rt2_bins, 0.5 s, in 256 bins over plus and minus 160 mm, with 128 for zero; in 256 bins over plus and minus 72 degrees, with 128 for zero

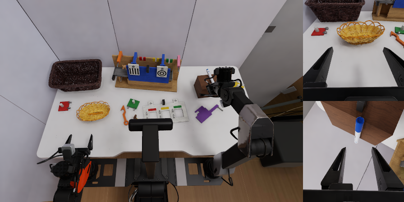R 384 -344 165, 70 -20 -69, -17 89 -43, 46. L 129 334 96, 99 2 -14, 2 -100 1, 94. Camera -113 -1 855, 50 -1 -87, -1 -100 0

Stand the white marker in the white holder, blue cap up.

0 137 125 117 129 129 128 133 128 128 128 128 128 128 0
